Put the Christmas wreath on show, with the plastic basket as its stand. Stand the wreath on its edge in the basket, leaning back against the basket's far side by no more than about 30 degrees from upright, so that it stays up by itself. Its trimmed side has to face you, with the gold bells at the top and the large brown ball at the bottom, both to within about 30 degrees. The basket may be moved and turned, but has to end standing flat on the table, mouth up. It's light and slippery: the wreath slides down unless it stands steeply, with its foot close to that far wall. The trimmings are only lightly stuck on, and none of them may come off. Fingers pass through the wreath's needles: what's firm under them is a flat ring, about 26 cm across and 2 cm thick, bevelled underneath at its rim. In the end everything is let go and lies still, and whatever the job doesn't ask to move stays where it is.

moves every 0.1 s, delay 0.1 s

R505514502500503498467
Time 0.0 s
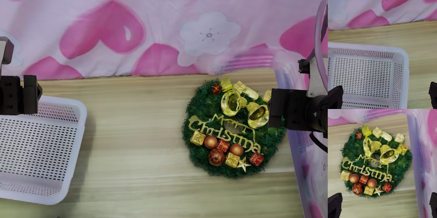C569 R568634301497588547600507494090 L429632307503585552600498498090

R510528505499505497467
R515539507499508495482
R514525509502507495500
R516521512505508494467
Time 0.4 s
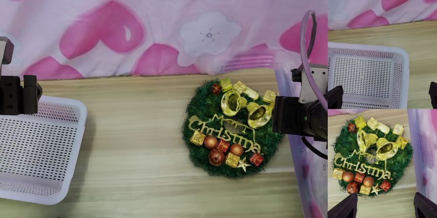C569 R570647301500591541599505489058 L429632307503585552600498498090

R518521514506509493467
R519530513505510493482
R516522512504508494500
R517521514505508493475
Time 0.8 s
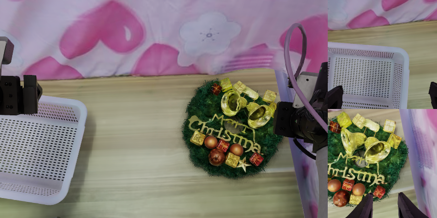C569 R573656302506591540599501483025 L429632307503585552600498498090

R519522515505509493475
R521533514504510493491
R517525512503508494500
R519525514504508494500
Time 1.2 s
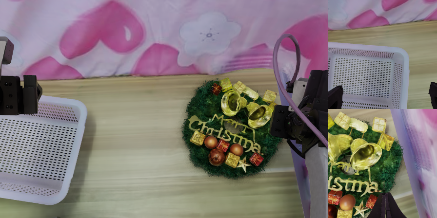C569 R577666304513591540597496477000 L429632307503585552600498498090

R521525516504508494500
R522532514503508494500
R519526512503507495500
R518520512504507495500
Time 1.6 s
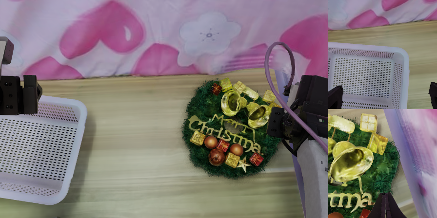C569 R581677306519591538596492472000 L429632307503585552600498498090

R517514513505506495500
R516515511504506495500
R514515508503505496500
R512512507503505496500
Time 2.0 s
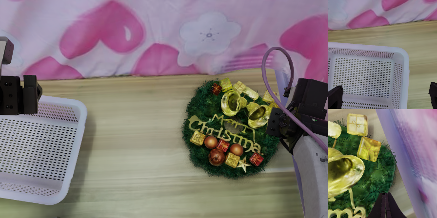C569 R584684308523590538594490468000 L429632307503585552600498498090

R511508507503504497500
R510507506502504497500
R509507505502504497500
R509508503501504497500
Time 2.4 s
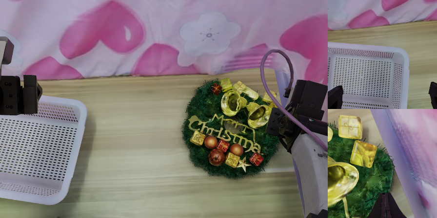C569 R586687310526589539593488466000 L429632307503585552600498498090

R508509503501504498500
R507506503501503498500
R506504502501503498500
R505501501501502498500
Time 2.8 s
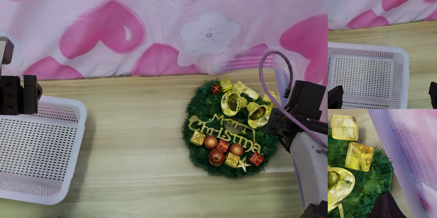C569 R587689310527588538593487464000 L429632307503585552600498498090

R504501500
R504501500
R504502500
R503501500
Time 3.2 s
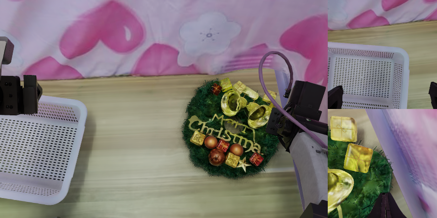C569 R588689311528588538592487464000 L429632307503585552600498498090

R502501500
hold
hold
hold
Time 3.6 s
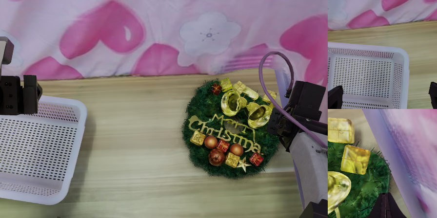C569 R588689311529588539592486463000 L429632307503585552600498498090

hold
R505514500
R509529500
R508526500
R509527503
R511525509504497499500
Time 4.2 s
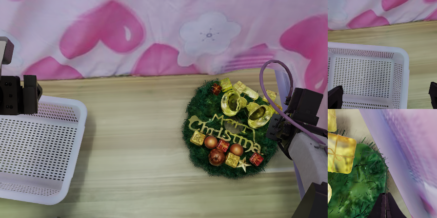C569 R591699308529589534591485460000 L429632307503585552600498498090

R509519509504497499500
R503518508503497500500
R500511511505496500500
R497508511505496500500
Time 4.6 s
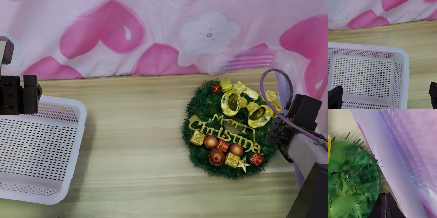C569 R594706308531589534590485459000 L429632307503585552600498498090

R493507508503496500500
R486502509502496500500 L512509503499502497494
R482499510502496501500 L524518507499503494494
R482499509502496501500 L523516507499503494500
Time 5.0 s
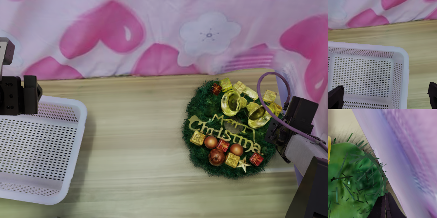C569 R592708310530588537591485461000 L431635307504587550600497497085

R480500509501496501500 L527514511501503491493
R478499511501496501500 L529513514503503490493
R481498510501496500500 L525512512503502491500
R476498512501495501500 L530513513502503490494
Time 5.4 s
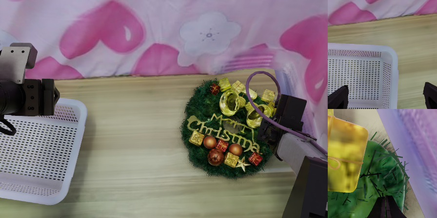C569 R587708311529588538592485464000 L438641309511587547599490494078

R472499514500494501500 L532513515503503489494
R475499512500495501500 L527511514503503491500
R472499513500494502500 L529514514502503490493
R471499513500495502500 L532515516502503489493
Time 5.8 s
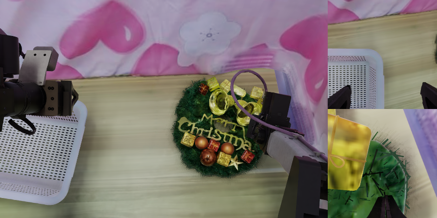C569 R580708314528587540594485468000 L446647311520586546598483490071

R475499511500495502500 L527512514502503491500
R470499510499496502500 L531515514501504490494
R468500507499497502500 L532516516502503489494
R472500506499497502500 L528513513502503490500
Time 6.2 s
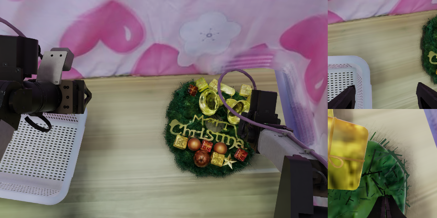C569 R573708317527587542595485472000 L453653314528585545596476487062

R471500503498498503500 L531515514501504489494
R472501500498500502500 L533515516502504488494
R476501499498500502500 L529511514502503490500
R478501498498500502500 L532515513501504490494
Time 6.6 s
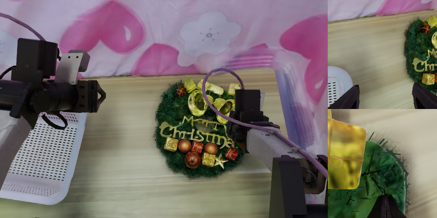C569 R564707318526586544595485473000 L463661317537583542593467484055

R482501497497501502500 L534515515501504489494
R485501497497501502500 L529512513502503490500
R492499496497500502500 L531515513501504489500
R501497495497499502500 L533515514502504488500
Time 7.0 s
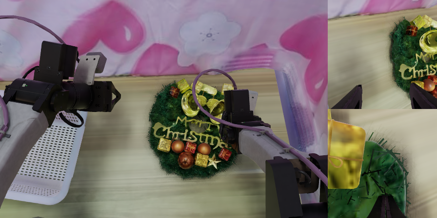C569 R562707318526586544595485472000 L469667320543581540590461482049

R502496496497499501500 L529511513502504490500
R503495484496499508500 L532515512501504489500
R504494473496499514500 L534515514501505488500
R503494474497498514500 L529511512501504489500
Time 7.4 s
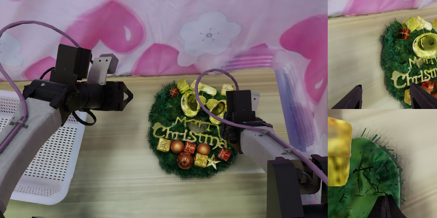C569 R563708315525588541595488470000 L477673323551578538586454479049

R499495472497497515500 L530513511501504490500
R495498474496495516500 L529511511502504490500
R494498472496495517500 L530511511502504490500
R494498480497495513500 L522508508501503492500
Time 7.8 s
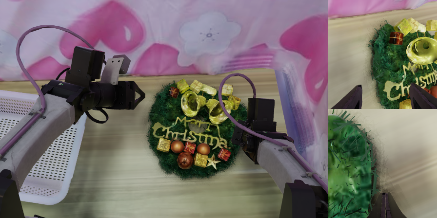C569 R568706307514591539594499466000 L484679326557574535582448477049

R492497483497494511500 L519506507501503492500
R491498485498494510500 L518503507502503492500
R492497484498495510500 L518505506501503493500
R494497485498496509500 L517506504500503494500
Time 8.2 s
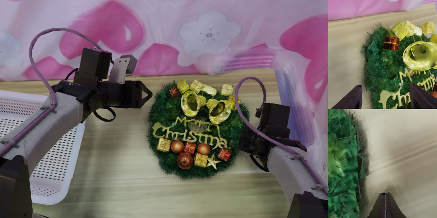C569 R569706303506593537594507466000 L489682328562571535579443475049

R493497488498495508500 L515505503500503495500
R492497489499495508500 L514503503501503495500
R492497489499495508500 L513503504501503495500
R492496489499495508500 L513503504501503495500
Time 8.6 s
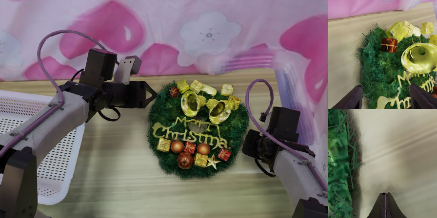C569 R570706300501594535593512465000 L491684329564569533577441475049

R492496491499495506500 L511503503500502495500
R491497493499495505500 L510501502501502496500
R491497495500495504500 L508499501501502496500
R491497496500496504500 L507499500501502497500
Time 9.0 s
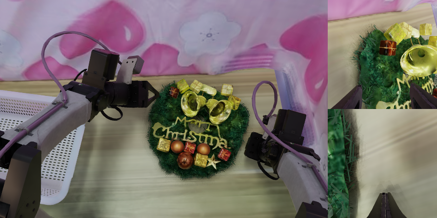C569 R570706298498594534593515466000 L493686329566568533575440474049

R492497497500496503500 L506500500500502497500
R492496498500496503500 L505500499
R493496498500496503500 L505500499
R494496499500497502500 L503500499
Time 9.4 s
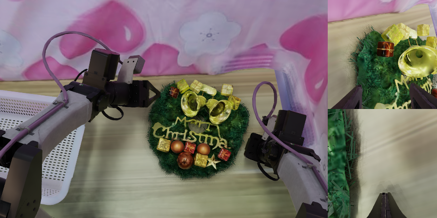C569 R569706297496594534593516467000 L494685330567566533574438473049

R496498499
R498499500
hold
hold
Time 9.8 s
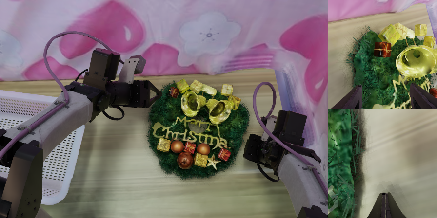C569 R568705296494594534593517469000 L495685329568566532573438472049

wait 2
R501499502 L502507498495503499500
L505514495489506498500
L508518493485508497500
L510515492484510496500
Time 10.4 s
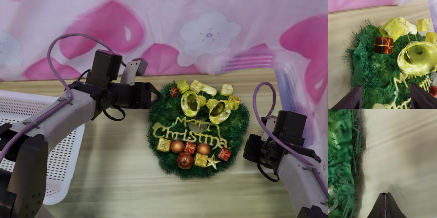C569 R568705296494594534593517469000 L496691328570567523571434476049

L509511492484511495500
L508511491483511495500
L504519492488508496500
L500525493492505497500
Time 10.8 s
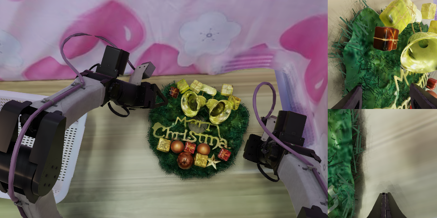C569 R568705296494594534593517469000 L500696327574566508566428479049

L497523494496503498500
L498516497
L500510499
L505505497500502496500
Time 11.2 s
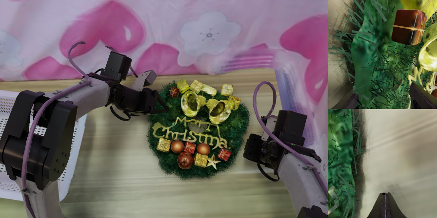C569 R568705297494594534593517469000 L500704325575566502565426482049

L508504494499502494500
L509505491497503492500
L509504491496503492500
L508502493497502494500
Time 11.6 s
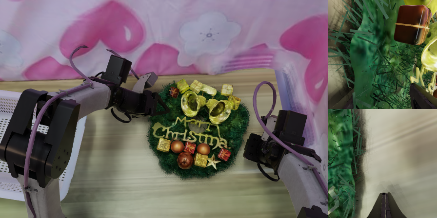C569 R568705297494594534593517469000 L501705324579562501561423481049

L507503491496502495500
L508503489496503495500
L509503487495503494500
L509504487494503494500
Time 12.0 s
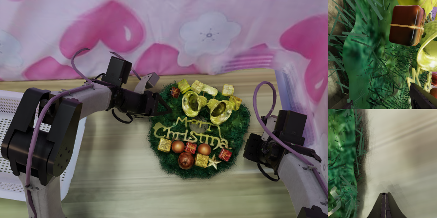C569 R568705297494594534593517469000 L503705324582557500556420480049

L507504488495503496500
L504504490495502498500
L502504491496502499500
L502504491496501500500
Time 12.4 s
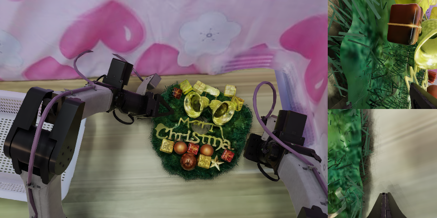C569 R568705297494594534593517469000 L505705323585553499552417479049

L502504491496501500500
L501504492496501501500
L500504493496501501500
L499504495497500501500
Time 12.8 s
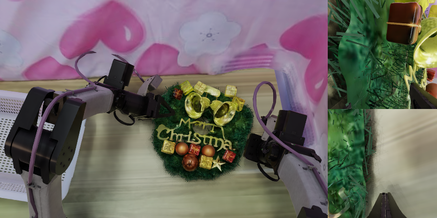C569 R568705297494594534593517469000 L506705322585552497550416480049

L498504496497500502500
L498504497
L498504498
L498504499
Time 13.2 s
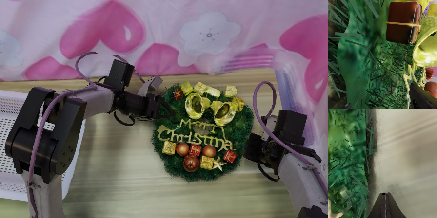C569 R568705297494594534593517469000 L506705322586551496550416481049

L498504500
L498504500
L498503500
L498503500
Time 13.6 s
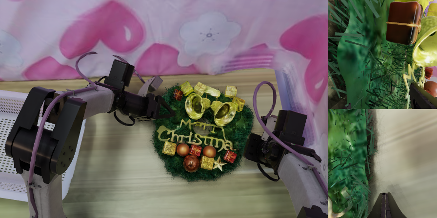C569 R568705297494594534593517469000 L506705321586551496550415481049

L499503500
L499503500
L499503500
R500504505500497500500 L497503501501499501500
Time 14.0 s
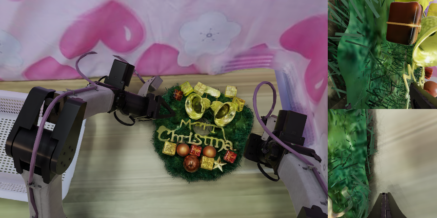C569 R568705297494594534593517469000 L506705321586552496550415481049

R501509511500495500500 L495503502501498501500
R501510514501493500500 L495503502502497500500
R501509516501491500500 L495503502502496500500
R500505512502492500500 L496503502503495500500
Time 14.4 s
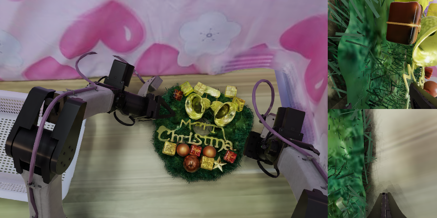C569 R569708299493594532594517471000 L506705321586551496549415481048

R498504509503494501500 L496503502503494501500
R496505503502495501500 L496503502503494501500
R496507501501496501500 L496503502502493502500
R495509498500497501500 L503503499502494502500
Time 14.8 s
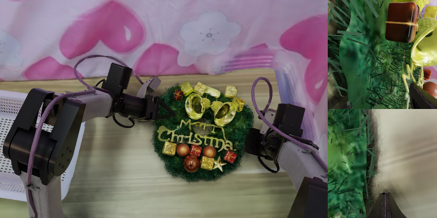C569 R570709303493594534595516474000 L506705321587549500548414481048

R495510497500497502500 L509503496501495503500
R495508496500498502500 L509503496501497503500
R494507494499498502500 L512503495501498503500
R493506493499497502500 L512503494501498503500
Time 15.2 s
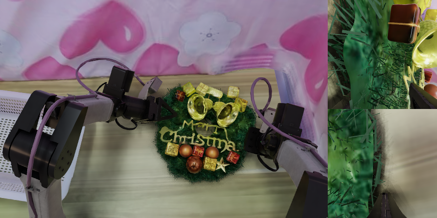C569 R570710304494593535595516475000 L508705321587549502548414482048

R493506492499497502500 L511503494501498503500
R494506492498498502500 L508503494500498502500
R493506491498498502500 L507503494
R494506492498498502500 L508503493
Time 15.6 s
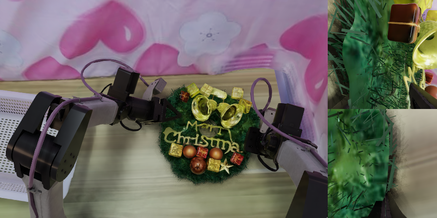C569 R570710304494593536596516475000 L510705320587549503549415482048

R494506491498498502500 L510503492
R494506491498498502500 L511503491
R494506491498498502500 L511503490
R493506491498498503500 L509504490
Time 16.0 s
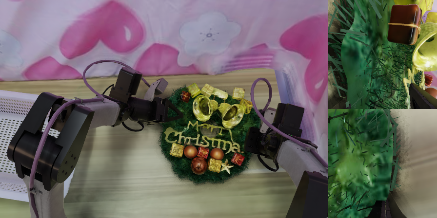C569 R570710304494593536596516475000 L512705320587550504550415483048

R493506491498498503500 L507503490
R492506491498498503500 L506503490
R492506491497498503500 L506504490
R492506491497498503500 L505503490
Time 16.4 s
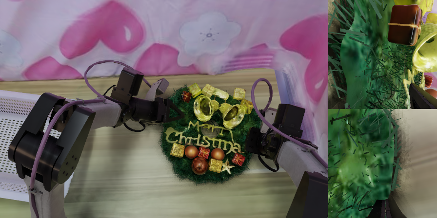C569 R571710304494593536596516475000 L513705320587550505550415483048

R492506491497498503500 L505504490
R492506491497498503500 L505503490
R492506491497498503500 L505503490
R492506491498498505500 L510503489
R492506491498498507500 L516503488500502501500
R492506491499498509500 L520503488501503501500
R490506492499498510500 L523503487501503501500
R488506493499497509500 L519502488
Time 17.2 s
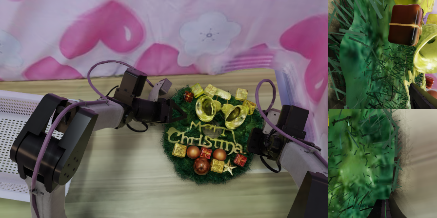C569 R573710304493592537595518474000 L515705320586551506551416481048

R485506494498496508500 L516502489
R484506494498496507500 L511496489499503499500
R484506494498496507500 L509490490498503499500
R484506494498496507500 L509479490498503499486
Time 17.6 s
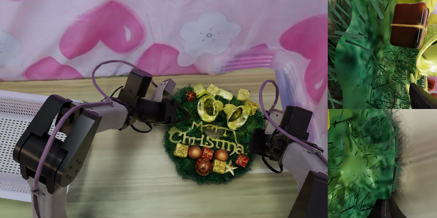C569 R573710304492592538595519474000 L517705320585552506552417480048

R484506494498496507500 L510467490499503499486
R484506494498497507500 L511459490500503497475
R484506494498497507500 L515449493502504494482
R484506494498497507500 L519442500505504491472
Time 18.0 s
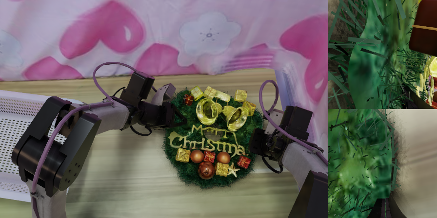C569 R573710304492592538595519475000 L516706315581559502559420488026

R484506494498497507500 L521439502507504490475
R496489495497497504500 L525435501508503489477
R507472496495497500500 L529431500508503489478
R510458493495497497500 L530430500508503489479
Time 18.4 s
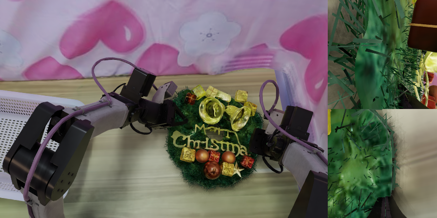C569 R574710303492593537595518474000 L517700314580560501559420488022

R509449491496497493500 L527431503508502489480
R509449484495498491500 L521435506508501489482
R502452471494499493500 L503426521515502486483
R501468474494499495500 L501430524516502485483
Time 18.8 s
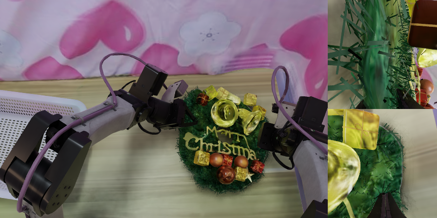C569 R575694302495593536596514477000 L523692311580560497559420488018

R494467467495499498500 L492418533523504481490
R497477476496500498500 L495425530521504481490
R500482484497500498500 L499431525519504482490
R491477484 L497424527524506481490
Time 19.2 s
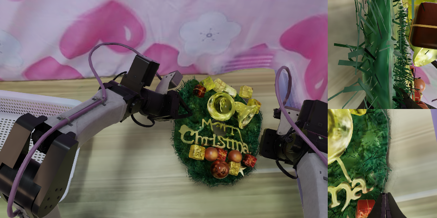C569 R573688295494594533597514478000 L518685317582558502557420483015

R493481488 L501428521522507482490
R496482491 L502430520521506482490
R490477487501502498500 L496421526525507480490
R493481489 L499425522523506481490
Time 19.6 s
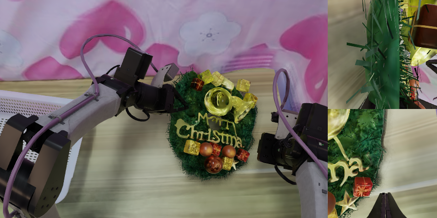C569 R569685291492595531597514480000 L516682319583556503555420476014

R496482492502502498500 L500428520521505482490
R489482492502502498500 L498425521525506482490
R491486494 L502428516523507482490
R494487496501502498500 L503430516522506483490
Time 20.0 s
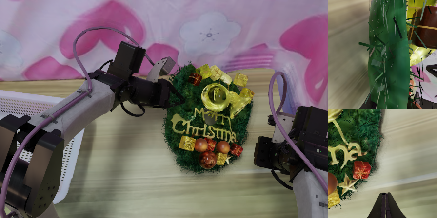C569 R565682289492594532597515481000 L514679322584554505552420471012

R490485492501504499500 L499424519525507482490
R492487494500504498500 L500426517524507482490
R495487495501503498500 L501428516522506482490
R495486494501504497500 L500426516523506482490
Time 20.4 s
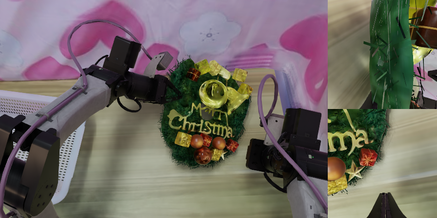C569 R560680287489594532597517482000 L512676325585552506551421465012

R498488496501504497500 L503427512522507482490
R500488498502503497500 L504427512521506482490
R506490499502504496500 L505429510519506482490
R493487498503504497500 L502424513523507482490
